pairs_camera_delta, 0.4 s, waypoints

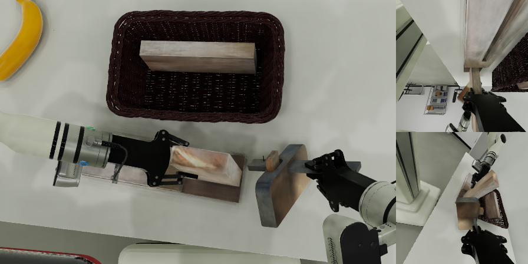R 175 57 712, -36 -22 90, -22 -92 -32, 9. L -13 53 760, 94 21 28, 16 -97 17, 28. Camera 850, -17 -21 -96

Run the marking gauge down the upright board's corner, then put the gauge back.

R: position x=+20 y=+3 z=-2 rotation rx=+10.3 ry=+9.5 rz=-9.4 grip=-9 | L: position x=+0 y=+0 z=+0 grip=-28
